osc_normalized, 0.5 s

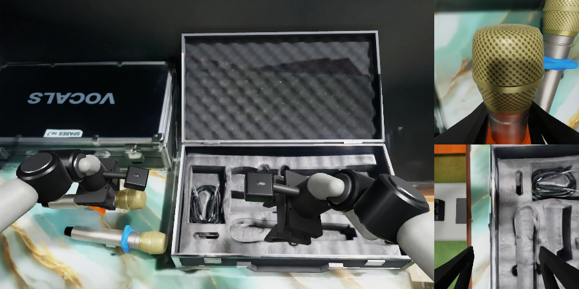R 430 -141 194, -4 52 -85, 100 2 -4, 63. L 505 195 94, -2 -11 -99, -100 0 2, 36. Camera 191 -84 785, 56 7 -83, 6 -100 -4

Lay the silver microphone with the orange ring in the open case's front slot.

[0.020, 0.087, 0.035, 0.574, 0.078, -0.053, -0.42, -0.115, -0.453, 0.495, -0.708, 0.067, 0.074, 1.00]
